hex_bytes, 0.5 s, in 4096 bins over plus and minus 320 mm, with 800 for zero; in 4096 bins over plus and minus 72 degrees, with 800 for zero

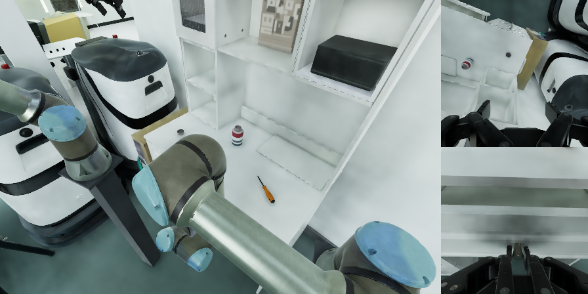R -39 964 458, 50 71 51, 71 0 -70, 21. L -384 190 882, 22 87 43, -90 1 44, 88. Camera 870, 0 70 72, 100 0 0

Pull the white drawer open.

786800785800800800FEC800800800800800800002
